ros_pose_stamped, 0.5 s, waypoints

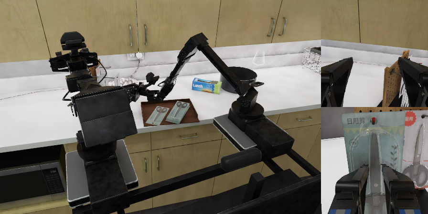R 476 107 195, 56 82 11, 83 -56 1, 18. L 294 312 466, 100 7 5, 7 -100 -1, 65. Camera -591 313 747, 79 -32 -53, -37 -93 0
right_pose: {position: {x: 0.4764, y: 0.1069, z: 0.1954}, orientation: {x: -0.589, y: -0.314, z: -0.659, w: 0.346}}
right_gripper: {position: 0.0185}
left_pose: {position: {x: 0.2942, y: 0.3115, z: 0.4662}, orientation: {x: -0.690, y: -0.021, z: -0.723, w: 0.026}}
left_gripper: {position: 0.0652}

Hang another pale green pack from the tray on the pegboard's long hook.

right_pose: {position: {x: 0.4884, y: 0.1266, z: 0.1917}, orientation: {x: -0.590, y: -0.314, z: -0.658, w: 0.347}}
right_gripper: {position: 0.0127}
left_pose: {position: {x: 0.2942, y: 0.3114, z: 0.4662}, orientation: {x: -0.690, y: -0.021, z: -0.723, w: 0.026}}
